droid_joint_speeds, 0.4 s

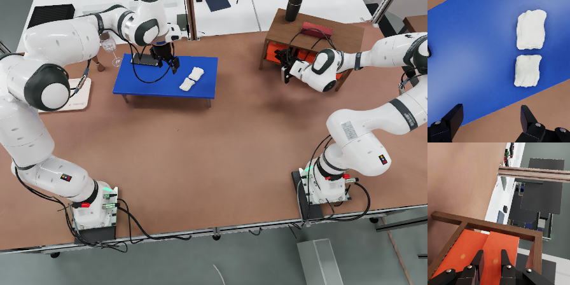R joints -73 52 69 -134 151 149 49, 626 -428 166, 87 43 -24, 14 25 96, 25. L joints -26 18 -14 -100 6 117 -5, 511 141 254, 0 0 -100, -59 -81 0, 76. Camera -320 -10 1136, 43 -3 -90, -10 -99 -2

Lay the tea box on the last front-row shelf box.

[0.01, -0.01, 0.00, 0.01, -0.02, 0.02, 0.04, 0.70, 0.00, 0.00, 0.00, 0.00, 0.00, 0.00, 0.00, 0.15]
